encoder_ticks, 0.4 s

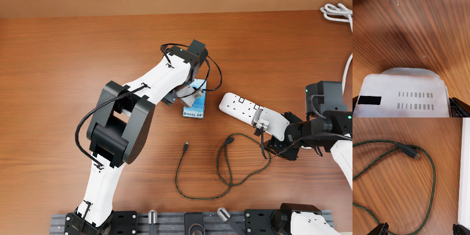R joints -4 70 49 -60 -21 -65, 217 -207 133, 17 35 -92, 88 -47 -1, 45. L joints -32 135 103 -59 -24 87, 415 78 35, 21 36 -91, -88 48 -2, 60. Camera 59 24 770, 33 2 -94, -1 -100 -2
2006,2844,2600,1362,1808,1311,45,1680,3581,3223,1376,1775,3035,60

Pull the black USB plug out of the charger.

1997,2836,2609,1353,1792,1304,45,1686,3597,3219,1376,1777,3035,19
